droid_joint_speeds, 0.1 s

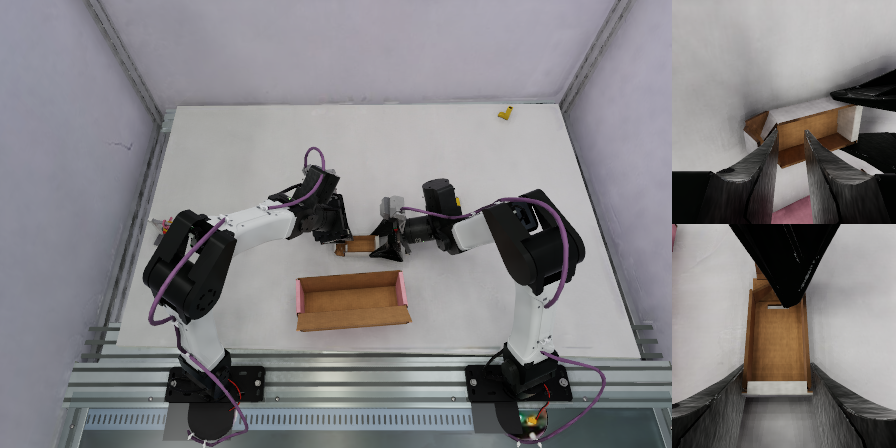R joints 22 113 47 27 -62 -37, 309 -29 18, 0 95 -31, 100 -1 0, 45. L joints -34 104 62 -14 6 -40, 324 35 37, 39 -41 -82, -2 -90 44, 19. Camera -167 21 946, 50 4 -87, 0 -100 -4

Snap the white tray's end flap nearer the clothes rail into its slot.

[0.00, 0.00, -0.01, 0.00, -0.02, 0.00, 0.55, 0.01, 0.00, -0.01, -0.13, -0.05, 0.00, 0.77]
